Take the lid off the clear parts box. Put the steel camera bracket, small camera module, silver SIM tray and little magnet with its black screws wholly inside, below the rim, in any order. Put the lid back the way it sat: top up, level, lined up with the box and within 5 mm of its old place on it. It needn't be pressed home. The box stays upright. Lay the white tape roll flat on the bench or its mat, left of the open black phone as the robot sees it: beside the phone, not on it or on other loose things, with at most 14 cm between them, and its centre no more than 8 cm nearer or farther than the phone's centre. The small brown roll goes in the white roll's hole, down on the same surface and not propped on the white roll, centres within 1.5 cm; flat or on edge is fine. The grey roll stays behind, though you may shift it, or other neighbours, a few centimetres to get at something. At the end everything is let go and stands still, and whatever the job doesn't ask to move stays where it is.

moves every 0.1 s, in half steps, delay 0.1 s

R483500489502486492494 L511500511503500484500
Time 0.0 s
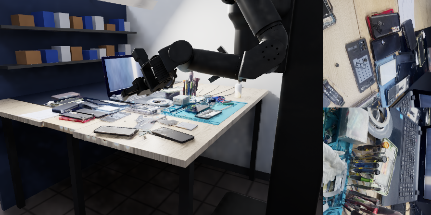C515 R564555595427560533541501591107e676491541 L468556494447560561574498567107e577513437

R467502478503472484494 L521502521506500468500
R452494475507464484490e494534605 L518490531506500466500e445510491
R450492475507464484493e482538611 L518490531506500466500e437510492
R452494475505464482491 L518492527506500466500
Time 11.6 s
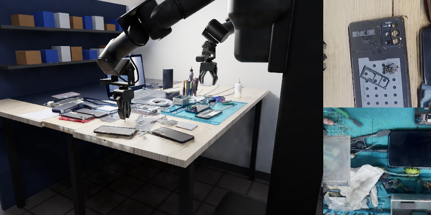C515 R565561601500600500416500555064e624467633 L456584517500600500554500584019e492485465

L500510502
L500508500
L500508500
L500508500
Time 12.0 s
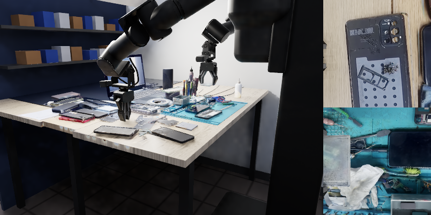C515 R565561601500600500416500555064e624467633 L456586517500600500554500584019e493486467

L500508500
L500506500
L500506500
L500506502
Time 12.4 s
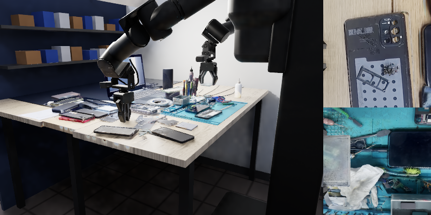C515 R565561601500600500416500555064e624467633 L456588517500600500554500584019e493486467

L500506502
L500504500
L500504500
L500506500
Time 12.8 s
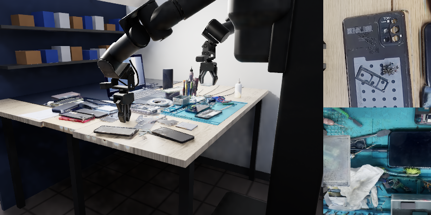C515 R565561601500600500416500555064e624467633 L456588518500600500554500584019e493486468

L500500500
L500500500
hold
hold
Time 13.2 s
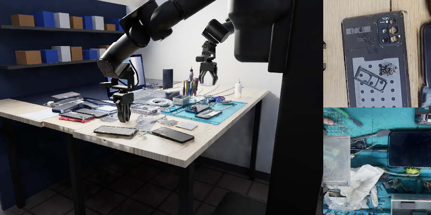C515 R565561601500600500416500555064e624467633 L455588518500600500554500584019e493486468

L500500500500500500482
L500500500500500500482
L500502500500500500490
L502502500500500500492
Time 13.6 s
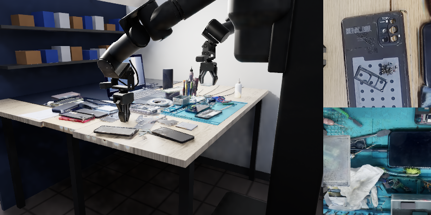C515 R565561601500600500416500555064e624467633 L455588518500600500554500584009e493486468

L500500500500500500492
L500500500500500500492
L502470500
L502440500
L496456500
L494484500
hold
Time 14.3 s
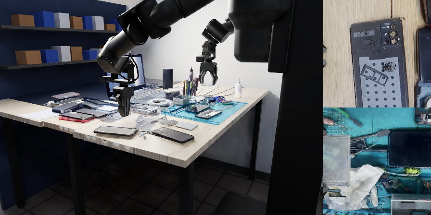C515 R565561601500600500416500555064e624467633 L456581518500600500554500584009e492485464

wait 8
L530474526504500500492
L557448555508500498492
L559454555508502498492
L544468538
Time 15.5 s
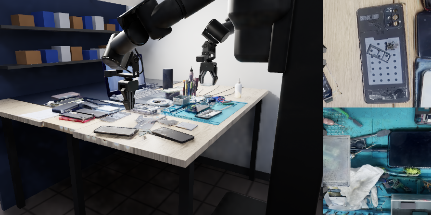C515 R565561601500600500416500555064e624467633 L462574525500600503554497584009e492485461

L540474530504500498492
L540476534
L540484534504500500492
L544490540506502500492
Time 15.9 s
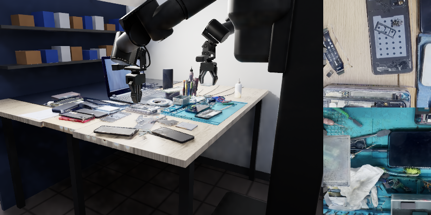C515 R565561601500600500416500555064e624467633 L469568532501600505554495584009e493487459

L553500545
L557504549504500498492e519530519
L563506554506502496492e521532521
L544508536
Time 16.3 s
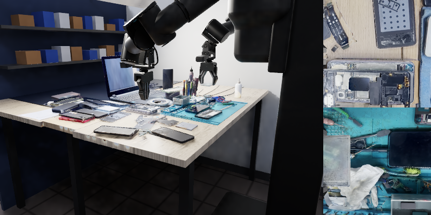C515 R565561601500600500416500555064e624467633 L479567541501600509554492584009e496490461

L542506534504500498492
L546506541
L563506552504502498492
L544506536
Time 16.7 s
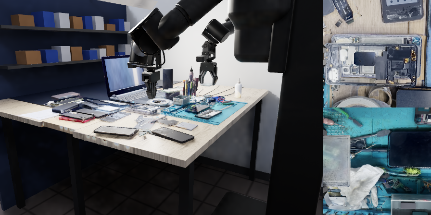C515 R565561601500600500416500555064e624467633 L487567549502599512554489584009e498494465

L542506534504502498492
L548506541
L563506552504502498492
L544506536
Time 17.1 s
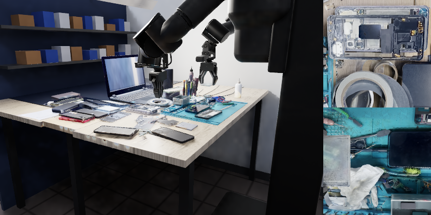C515 R565561601500600500416500555064e624467633 L496568557502599514554487583009e501497470

L542506534504500498492
L548506541504500500492e509506525
L565508550506502498492e514508533
L542504536
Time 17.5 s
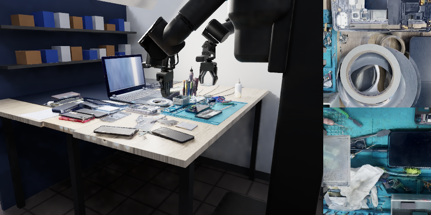C515 R565561601500600500416500555064e624467633 L505569565503598517554484583009e504499475

L538502536
L547506543504500500492
L561504553506502498492
L544506532
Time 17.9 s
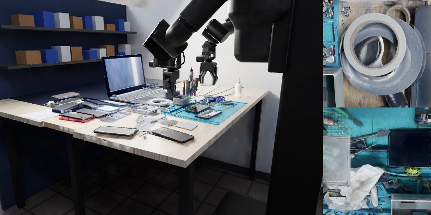C515 R565561601500600500416500555064e624467633 L513569574503598520554481582009e507500481

L536506528
L538508534502500500492e510498527
L548510541504500498492e512498533
L542510538504502500492
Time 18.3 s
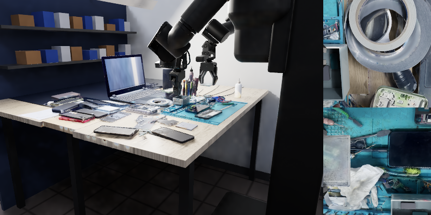C515 R565561601500600500416500555064e624467633 L521570581505597522554479581009e510501486

L525508523
L515520515
L507532512
L507532510
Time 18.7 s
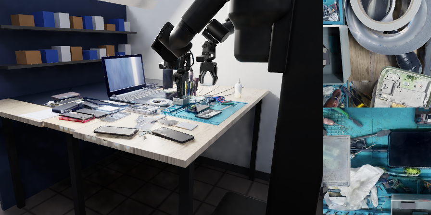C515 R565561601500600500416500555064e624467633 L525573586505597524555477581009e512501491

L506524506
L504520504
L504518504e497492510
L504516504e495490510
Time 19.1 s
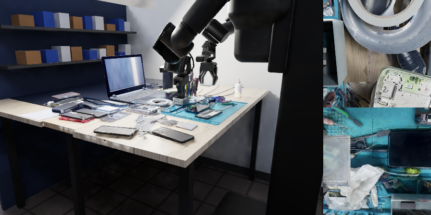C515 R565561601500600500416500555064e624467633 L526577587505597524554477581009e514501493

L498514502
L500514502
L500514502
L502512504
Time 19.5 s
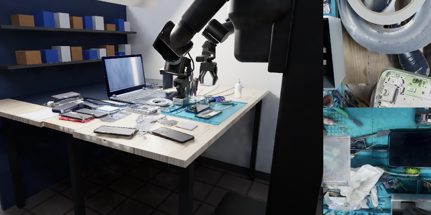C515 R565561601500600500416500555064e624467633 L526580588505597524555477581009e514500495

L502506502500500500514
L502502500500500500509
L500502500500500500506
hold
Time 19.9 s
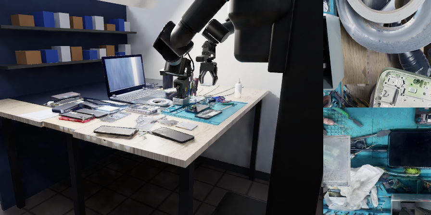C515 R565561601500600500416500555064e624467633 L526581588505597524555477581018e514500495

hold
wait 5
L500476494
L499454488
L489448483500494500500
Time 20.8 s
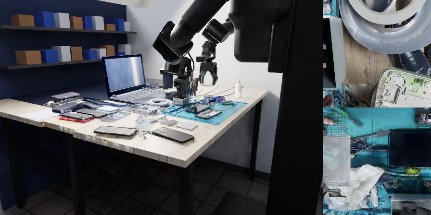C515 R565561602500600500416500555064e624467633 L527578587505597523555478581018e513500494

L481454475500490500500
L470474466498482502500
L464492458496476504500
L461504454494474502500
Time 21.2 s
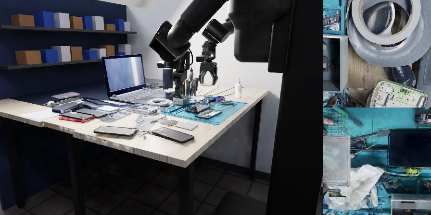C515 R565561602500600500416500555064e624467633 L522570582501597523547480586018e510501487

L461506454494474502500
L459504456494474502500e488500465
L463504456494474502500e486498467
L459502456494474504500
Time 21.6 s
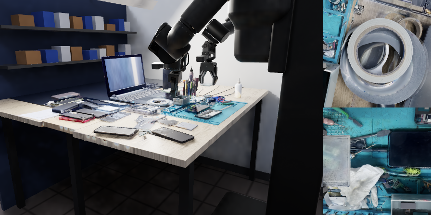C515 R565561602500600500416500555064e624467633 L514571573495598518530484594018e509503479

L459502456494474504500
L461504454494474504500
L461504456494474504500
L463504456494476502500
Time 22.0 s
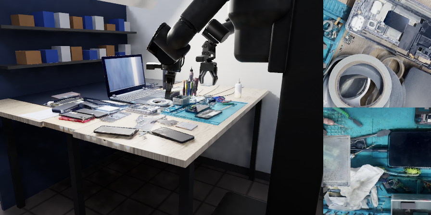C515 R565561602500600500416500555064e624467633 L505572565488598513512489599018e508503473

L461504456494474502500e489494475
L459504456494474504500e487492477
L459502456494476504500
L459502456494474504500
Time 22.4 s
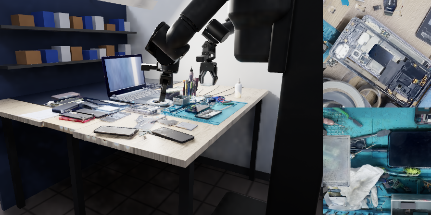C515 R565561602500600500416500555064e624467633 L497573557484599506494493600018e507503469

L459504456494474504500
L461504456494474504500
L459506456494472504500e489490487
L461510456494472502500e487490489
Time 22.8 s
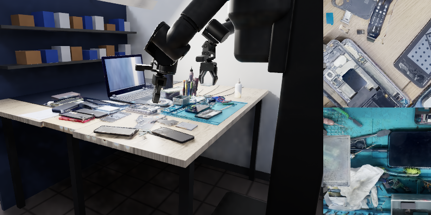C515 R565561602500600500416500555064e624467633 L489573548480598499476496597018e507503466

L458512458494474504500
L474508473496484502500
L481512477496486502500
L481516477496484502500e492492500
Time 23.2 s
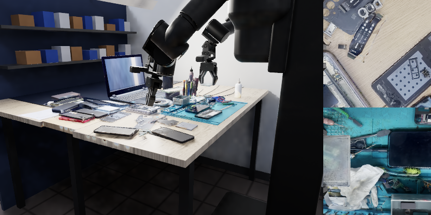C515 R565561602500600500416500555064e624467633 L482575542479597493462498592018e506502465

L483518477496484502500e488490503
L483510485498492502500
L485508487498492502500
L487508487498492502500
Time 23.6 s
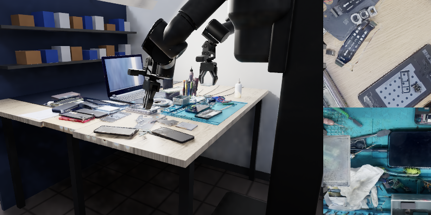C515 R565561602500600500416500555064e624467633 L479578538478597490454499589018e505501465

L491508490498494500500
L493510490498494500500e486488507
L494510492500492500500e484484507
L488504493498494502500
